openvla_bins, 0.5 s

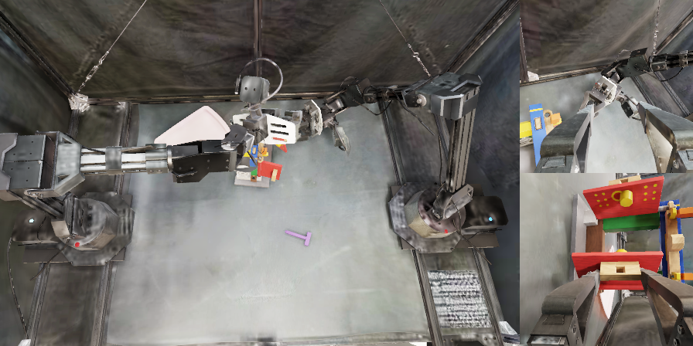R 75 -108 878, -84 55 -4, -19 -35 -92, 42. L 65 -138 692, 57 -49 66, 81 22 -54, 50. Camera 869, 1 -35 -94

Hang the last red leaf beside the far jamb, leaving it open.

128 128 128 128 128 128 0 128 128 128 128 128 128 207
